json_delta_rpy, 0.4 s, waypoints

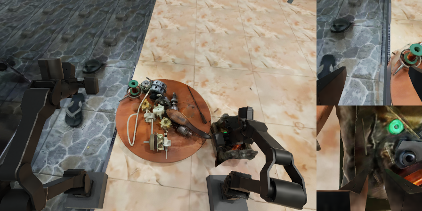R 223 -343 25, 20 4 -98, 15 -99 -1, 17. L 352 313 295, 79 0 -62, 1 -100 1, 69. Camera -100 -8 823, 55 1 -84, 2 -100 0

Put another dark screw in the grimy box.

{"right": {"position": {"x": 1.2, "y": 9.8, "z": 29.2}, "rotation": {"roll": -0.3, "pitch": 0.0, "yaw": -0.4}}, "left": {"position": {"x": -0.1, "y": 0.1, "z": 0.1}, "rotation": {"roll": 0.1, "pitch": 0.0, "yaw": 0.0}, "grip": 0.81}}
